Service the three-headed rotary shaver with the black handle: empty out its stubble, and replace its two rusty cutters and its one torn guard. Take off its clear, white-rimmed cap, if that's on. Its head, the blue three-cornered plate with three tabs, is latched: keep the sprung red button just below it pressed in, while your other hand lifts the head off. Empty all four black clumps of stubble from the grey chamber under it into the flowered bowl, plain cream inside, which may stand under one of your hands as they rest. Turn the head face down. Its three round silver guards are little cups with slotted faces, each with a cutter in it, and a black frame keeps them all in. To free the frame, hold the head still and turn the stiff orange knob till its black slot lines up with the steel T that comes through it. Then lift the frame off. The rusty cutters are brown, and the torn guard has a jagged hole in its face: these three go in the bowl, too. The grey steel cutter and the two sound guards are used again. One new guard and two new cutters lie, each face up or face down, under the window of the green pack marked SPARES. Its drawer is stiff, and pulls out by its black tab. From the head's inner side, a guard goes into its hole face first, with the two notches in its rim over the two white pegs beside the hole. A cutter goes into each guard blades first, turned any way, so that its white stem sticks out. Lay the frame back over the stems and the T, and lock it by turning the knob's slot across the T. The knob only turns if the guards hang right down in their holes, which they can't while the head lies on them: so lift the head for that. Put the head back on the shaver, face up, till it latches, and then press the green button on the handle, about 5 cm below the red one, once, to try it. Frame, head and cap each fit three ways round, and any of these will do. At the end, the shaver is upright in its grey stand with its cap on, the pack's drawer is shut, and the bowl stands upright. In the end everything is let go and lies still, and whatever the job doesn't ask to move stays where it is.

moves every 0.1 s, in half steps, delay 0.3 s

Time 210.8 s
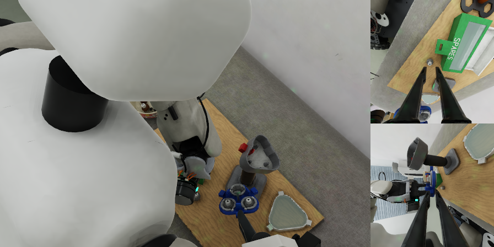C556 R521677326481532593517594471007e505648254 L503693344498600500520500598015e480622368

L499504496
hold
hold
hold
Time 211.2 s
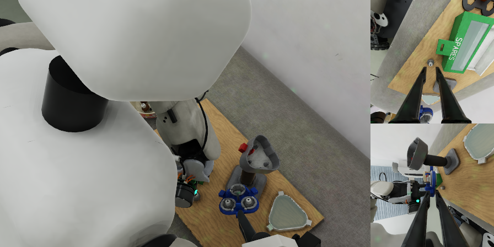C556 R521677326481532593517594471007e505648254 L503694344499600501521499598015e480623367

hold
L500502500
L502504499
L502504499
L501504497
L500506500
L500506500
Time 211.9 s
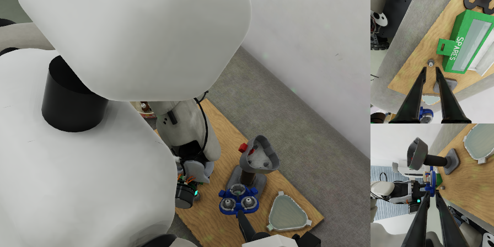C556 R521677326481532593517594471007e505648254 L504694343499600501522500598015e480623367

L502504499
L501504497
L500506500e492514501
L500506500e490514501
